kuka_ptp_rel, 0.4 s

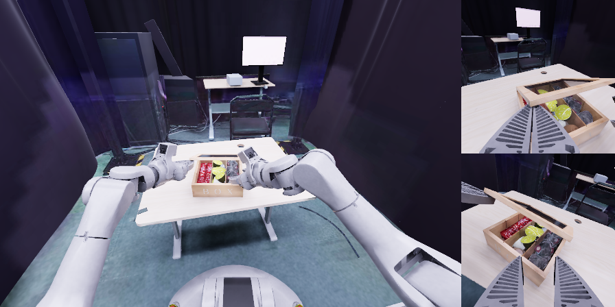R joints -49 -25 -32 -122 40 -72 -20, 473 -8 140, 72 32 -62, 54 -82 20, 61. L joints 69 14 -3 -119 -7 54 -22, 523 188 169, 85 -31 -42, -34 -94 1, 0. Base. Camera -118 26 632, 84 0 -55, 0 -100 1

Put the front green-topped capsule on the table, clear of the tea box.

R: PTP_REL {A1 13.11, A2 -5.10, A3 -9.34, A4 8.09, A5 5.72, A6 1.50, A7 5.71}
R: GRIP(62.7)
L: PTP_REL {A1 -8.45, A2 0.61, A3 0.61, A4 1.63, A5 -0.42, A6 6.08, A7 -0.42}
SET_base({forward 0.3, left 0.2, turn_left -0.03})
